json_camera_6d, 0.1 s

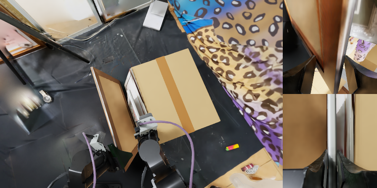R 1 139 540, -33 -58 75, 93 -32 16, 17. L -69 260 541, 59 -28 76, 67 -35 -65, 54. Camera 874, 0 -16 -99
{"right": {"position": [0.001, 0.139, 0.540], "rotation": [-0.144, -0.750, -0.646, 0.933, -0.320, 0.164], "gripper": 0.017}, "left": {"position": [-0.069, 0.260, 0.541], "rotation": [-0.449, -0.893, 0.023, 0.672, -0.354, -0.651], "gripper": 0.054}}

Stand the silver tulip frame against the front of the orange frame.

{"right": {"position": [0.012, 0.146, 0.504], "rotation": [-0.105, -0.709, -0.698, 0.935, -0.309, 0.174], "gripper": 0.000}, "left": {"position": [-0.069, 0.260, 0.541], "rotation": [-0.449, -0.893, 0.023, 0.672, -0.354, -0.651], "gripper": 0.053}}
